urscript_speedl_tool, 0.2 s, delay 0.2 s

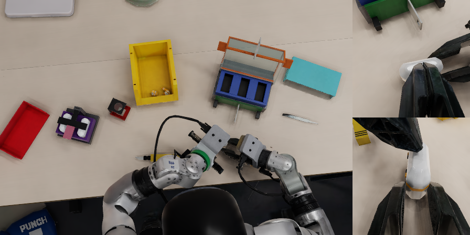R 132 910 171, -83 39 39, 43 0 90, 22. L 111 872 175, 50 66 57, 75 0 -66, 0. Camera 930, 0 96 26, 100 0 0

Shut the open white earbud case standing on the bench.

speedl(in_tool([-0.001, -0.007, -0.003, 0.00, 0.00, 0.00]), a=5) # right
rq_move(255) # right
speedl(in_tool([0.003, 0.001, -0.030, 0.00, 0.00, 0.00]), a=5) # left
rq_move(255) # left
